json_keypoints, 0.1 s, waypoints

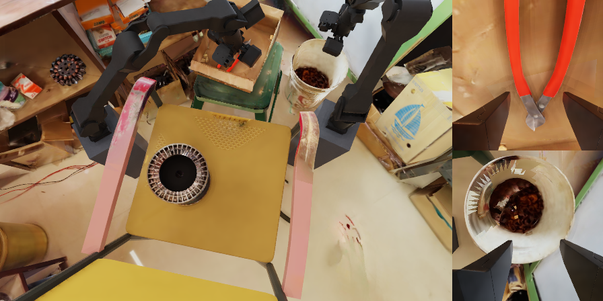R 347 -444 34, 16 -2 -99, 88 -45 15, 45. L 270 -72 90, 23 -18 -96, 66 75 1, 50. Camera -294 -11 903, 25 -1 -97, -3 -100 0
{"right": {"points": [328.6, -441.7, 152.1, 318.7, -429.6, 28.8, 376.2, -458.7, 38.5]}, "left": {"points": [242.6, -50.6, 204.4, 292.8, -45.4, 90.0, 246.7, -98.5, 89.0]}}

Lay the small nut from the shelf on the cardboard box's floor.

{"right": {"points": [329.0, -441.8, 152.2, 318.7, -430.0, 28.9, 376.3, -458.4, 38.5]}, "left": {"points": [242.4, -50.1, 206.2, 293.0, -44.5, 91.8, 246.1, -98.5, 90.8]}}
